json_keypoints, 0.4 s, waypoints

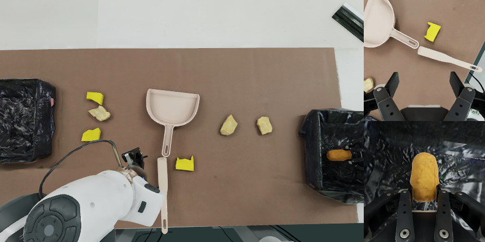R 437 -670 57, -4 47 -88, 100 7 0, 37. L 405 92 285, 7 -19 -98, -94 -35 0, 87. Camera 465 15 866, 15 -3 -99, -2 -100 3
{"right": {"points": [440.9, -726.7, 163.0, 408.1, -671.9, 57.5, 465.1, -668.1, 57.2]}, "left": {"points": [396.2, 115.0, 402.1, 354.6, 73.3, 284.6, 454.9, 110.3, 284.6]}}

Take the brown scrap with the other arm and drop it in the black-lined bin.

{"right": {"points": [439.9, -725.5, 165.9, 426.1, -669.5, 60.2, 446.0, -668.2, 60.2]}, "left": {"points": [396.1, 115.1, 402.0, 354.2, 73.2, 284.6, 455.2, 110.3, 284.7]}}
